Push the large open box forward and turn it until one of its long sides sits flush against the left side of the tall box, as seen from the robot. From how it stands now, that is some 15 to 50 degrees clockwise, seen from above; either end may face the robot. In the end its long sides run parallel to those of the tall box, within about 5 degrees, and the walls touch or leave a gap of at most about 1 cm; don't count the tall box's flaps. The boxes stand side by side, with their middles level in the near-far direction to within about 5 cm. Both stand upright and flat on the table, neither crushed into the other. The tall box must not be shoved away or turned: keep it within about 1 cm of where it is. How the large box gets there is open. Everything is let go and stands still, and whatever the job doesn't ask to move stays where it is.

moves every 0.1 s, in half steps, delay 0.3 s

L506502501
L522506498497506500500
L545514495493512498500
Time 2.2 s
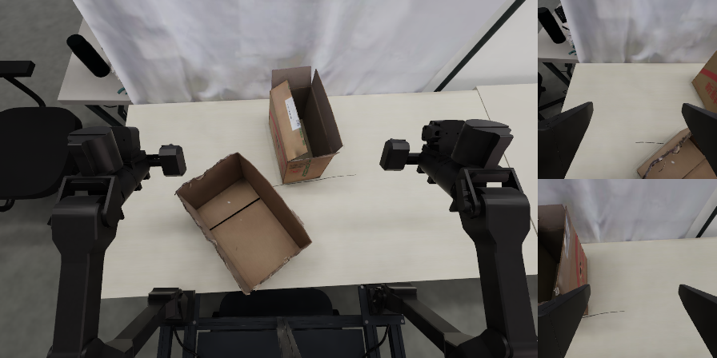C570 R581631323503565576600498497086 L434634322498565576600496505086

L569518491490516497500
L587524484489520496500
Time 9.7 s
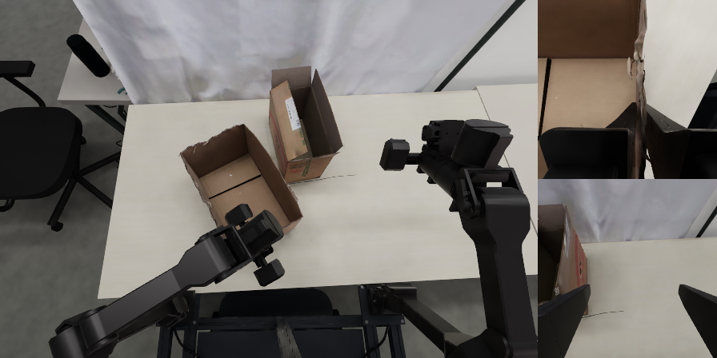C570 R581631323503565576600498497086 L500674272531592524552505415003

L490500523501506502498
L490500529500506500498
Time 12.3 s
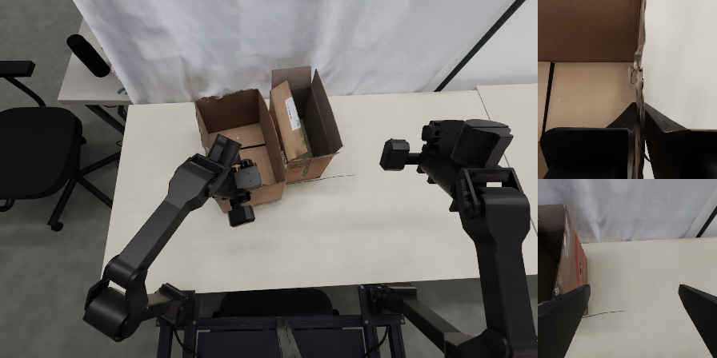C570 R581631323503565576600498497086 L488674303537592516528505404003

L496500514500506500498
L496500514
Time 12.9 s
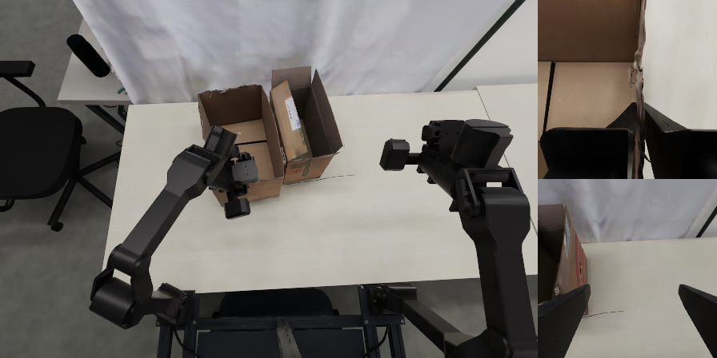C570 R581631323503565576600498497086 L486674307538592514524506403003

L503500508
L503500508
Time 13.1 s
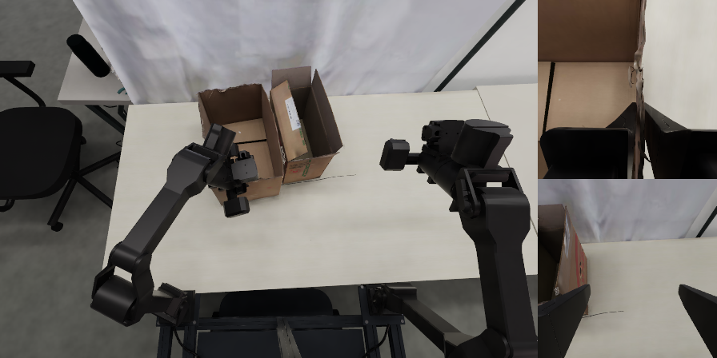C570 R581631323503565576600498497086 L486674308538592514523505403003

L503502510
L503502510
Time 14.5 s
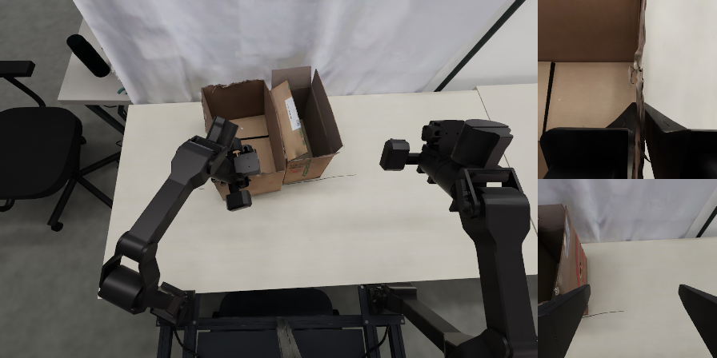C570 R581631323503565576600498497086 L487674312538592514522506403003

L502508499498500501524
L500506497498500501524
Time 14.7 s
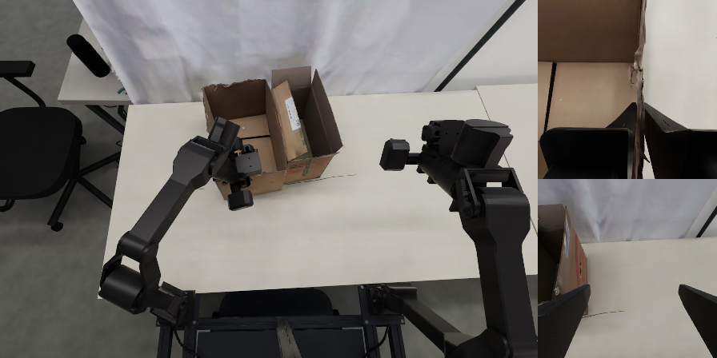C570 R581631323503565576600498497086 L488674312538591515523507403003

L499508498498500501519
hold
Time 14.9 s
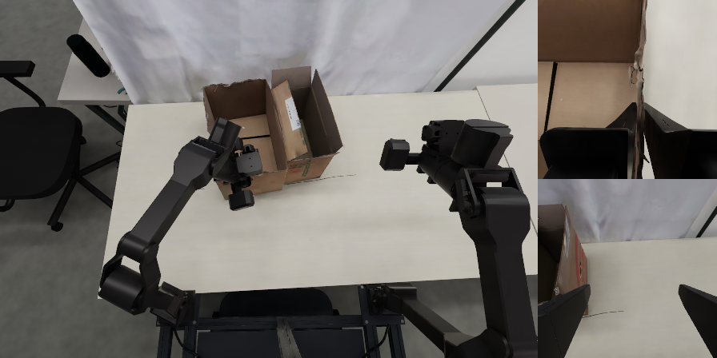C570 R581631323503565576600498497086 L489675312538591516523507403005

hold
hold
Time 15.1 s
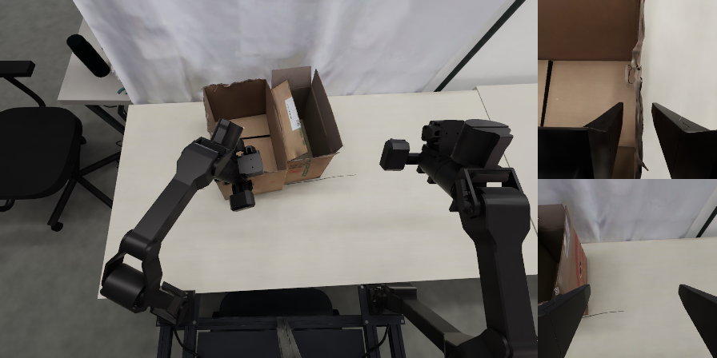C570 R581631323503565576600498497086 L489676312537592514523506403028

hold
hold
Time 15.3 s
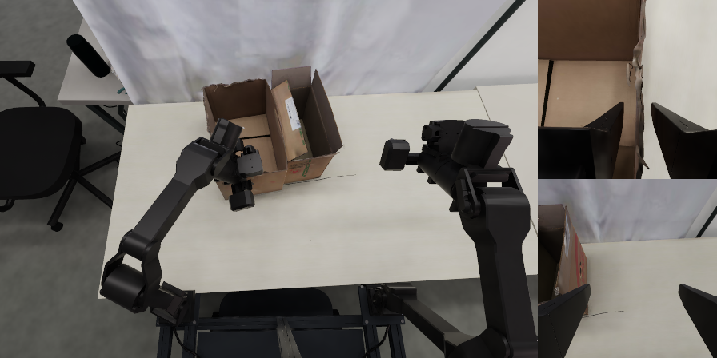C570 R581631323503565576600498497086 L489676312537592515523506403026

L502488499502500499529
L502476499505500496529
L499468498505500496516
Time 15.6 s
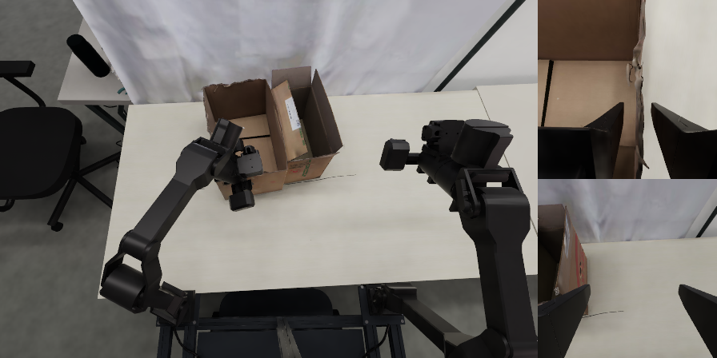C570 R581631323503565576600498497086 L489676312537592515523506403026

L497468500505500496500
L500468500505500496500
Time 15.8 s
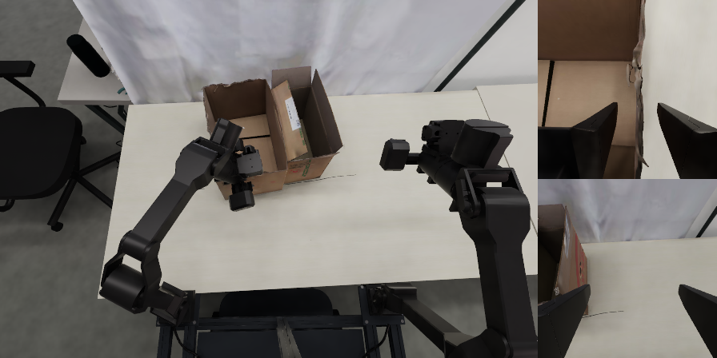C570 R581631323503565576600498497086 L489675312538591515523507403048

L500480500
L498482497506500498520
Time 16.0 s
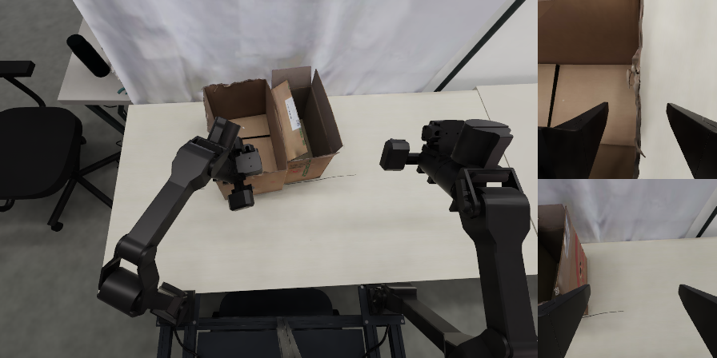C570 R581631323503565576600498497086 L489672312539591516523508403056

L496476495508500497520
L496470495508500494510
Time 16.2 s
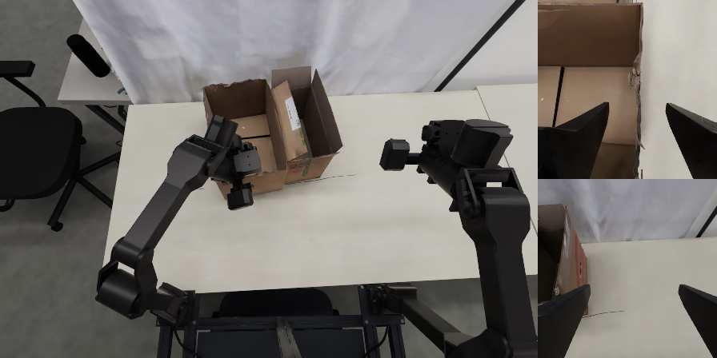C570 R581631323503565576600498497086 L489669312540590518523509403055

L496470495508500494500
L497470492509500495500
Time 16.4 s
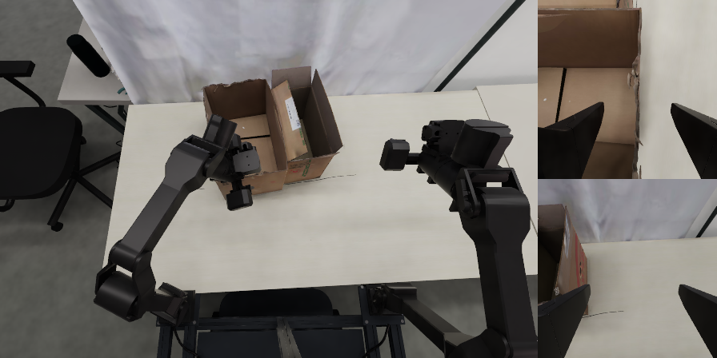C570 R581631323503565576600498497086 L489667312541589520523511403071

L497472492509500495500
L498478497506500495500
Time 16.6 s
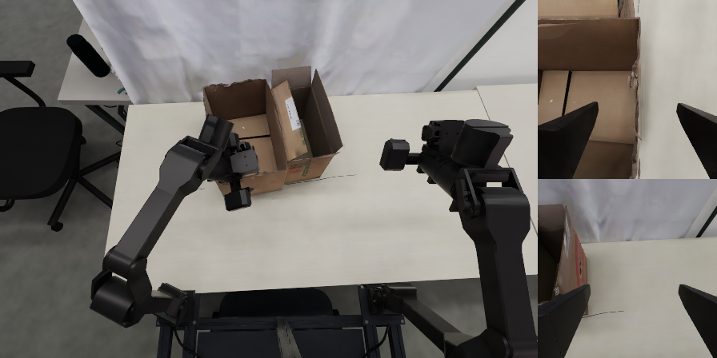C570 R581631323503565576600498497086 L488664311543588522524513404076

L495482494505500496510
L493478488508500497510
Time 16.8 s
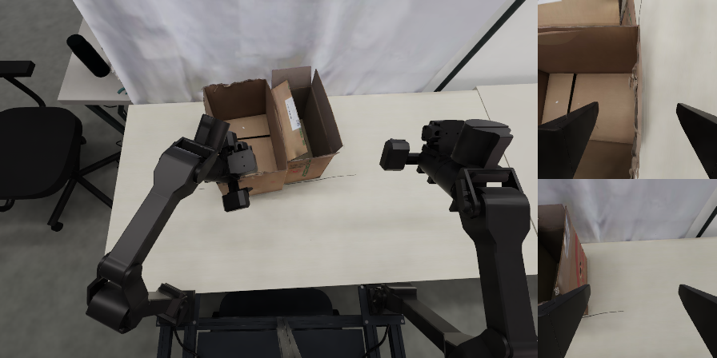C570 R581631323503565576600498497086 L488661311544586525524515404076

L492474483509500495506
L492474486509500495500
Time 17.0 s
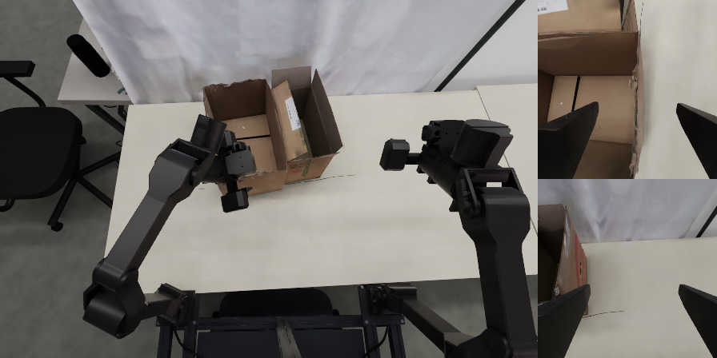C570 R581631323503565576600498497086 L488659310545585527524517404078

L492476486509500495500
L492474486508500494500
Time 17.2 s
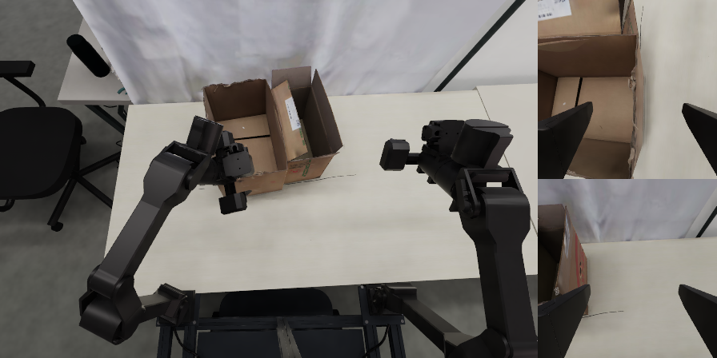C570 R581631323503565576600498497086 L487657309546584529524519405087

L490476487508500494500
L495484494505500496500
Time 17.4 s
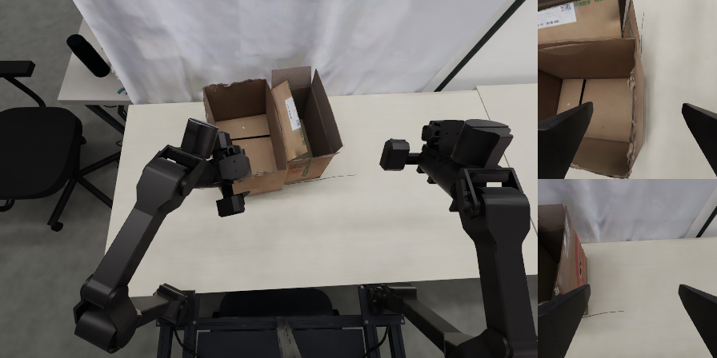C570 R581631323503565576600498497086 L486654308548582531525522406086

L500496497
hold
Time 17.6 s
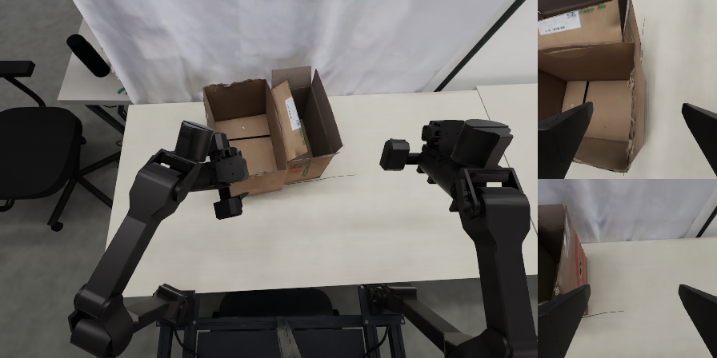C570 R581631323503565576600498497086 L485652306549580534525524406086

hold
hold
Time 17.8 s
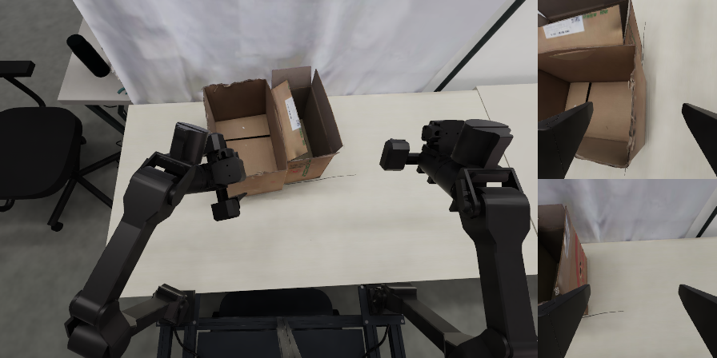C570 R581631323503565576600498497086 L485650306550579535525525407086

hold
hold
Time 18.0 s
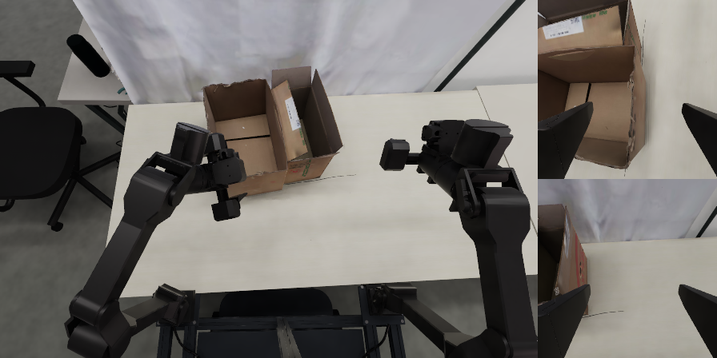C570 R581631323503565576600498497086 L485650306550579535525525406086

hold
hold
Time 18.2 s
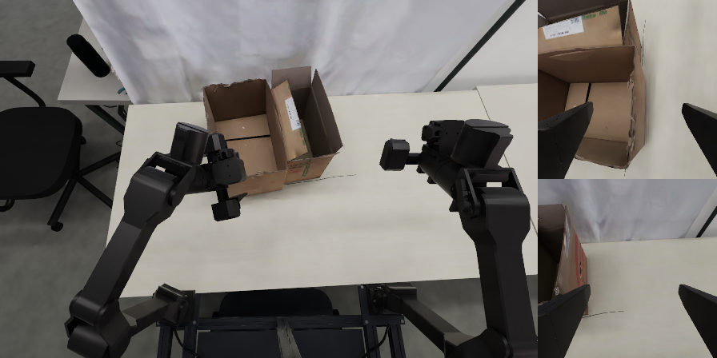C570 R581631323503565576600498497086 L485650306550579535525525406086

hold
hold
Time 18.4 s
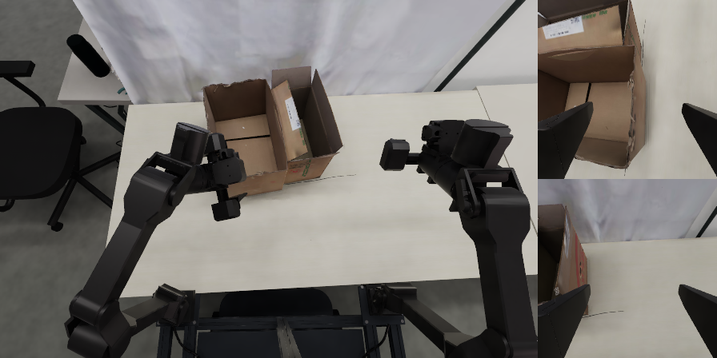C570 R581631323503565576600498497086 L485650306550579535525525406086

hold
hold
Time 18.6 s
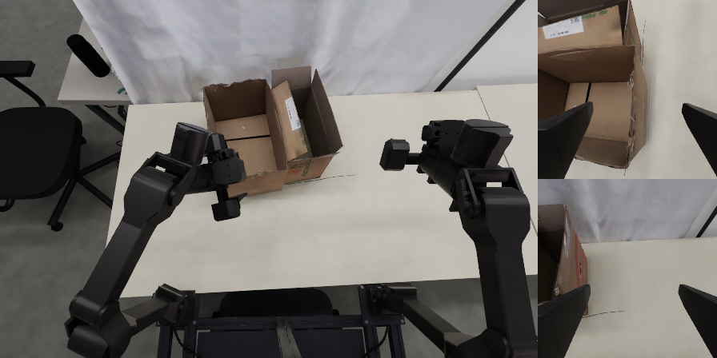C570 R581631323503565576600498497086 L485650306550579535525525406086

hold
hold
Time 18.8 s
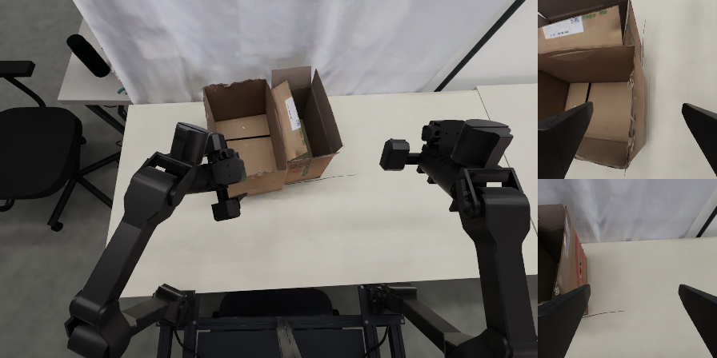C570 R581631323503565576600498497086 L485650306550579535525525406086

hold
hold
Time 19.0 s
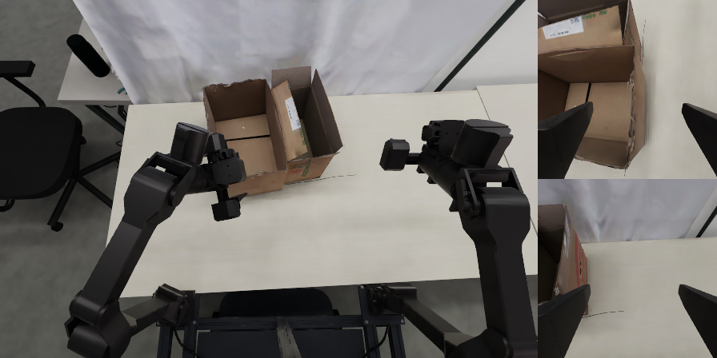C570 R581631323503565576600498497086 L485650306550579535525525406086

done
